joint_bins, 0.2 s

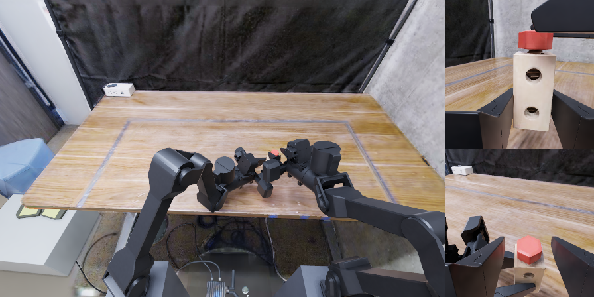R joints 12 71 23 30 -14 -2, 350 -133 144, 85 43 -30, 44 -90 -3, 44. L joints -39 131 48 85 21 1, 359 -122 83, 49 -87 4, -87 -50 -4, 26. Camera -105 23 626, 70 2 -72, 3 -100 0

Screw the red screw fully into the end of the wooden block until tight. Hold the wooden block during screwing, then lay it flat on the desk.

130 125 154 69 133 114 130 128 128 128 128 128 128 0
